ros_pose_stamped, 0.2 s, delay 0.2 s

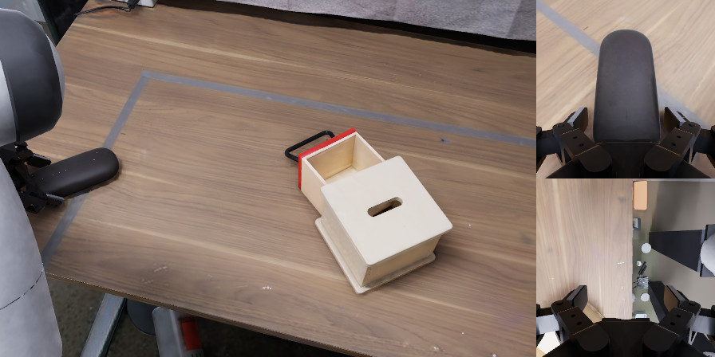R 321 -248 298, -3 1 -100, -100 2 3, 85. L 455 558 18, 39 -46 -80, -76 -65 0, 85. Camera 2 48 858, 55 14 -83, 24 -97 0
right_pose: {position: {x: 0.3214, y: -0.2482, z: 0.2975}, orientation: {x: 0.699, y: -0.715, z: -0.012, w: 0.006}}
right_gripper: {position: 0.0849}
left_pose: {position: {x: 0.4549, y: 0.5575, z: 0.0183}, orientation: {x: 0.861, y: -0.397, z: 0.287, w: 0.134}}
left_gripper: {position: 0.0850}

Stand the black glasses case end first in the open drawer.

left_pose: {position: {x: 0.4549, y: 0.5582, z: 0.0181}, orientation: {x: 0.862, y: -0.397, z: 0.287, w: 0.134}}
left_gripper: {position: 0.0450}
